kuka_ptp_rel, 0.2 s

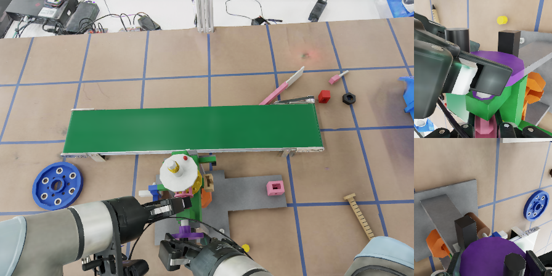R joints 134 -110 139 -158 -85 -130, 212 45 253, 39 49 -78, -3 85 52, 72. L joints -94 -54 -146 -43 53 -200, 278 54 258, 30 -64 -71, -2 74 -67, 22. Camera 179 -22 807, 41 3 -91, -2 -100 -5

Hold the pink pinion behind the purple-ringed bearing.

R: PTP_REL {A1 -0.22, A2 0.13, A3 -0.09, A4 -0.02, A5 0.13, A6 -0.17}
R: GRIP(32.4)
L: GRIP(0.0)
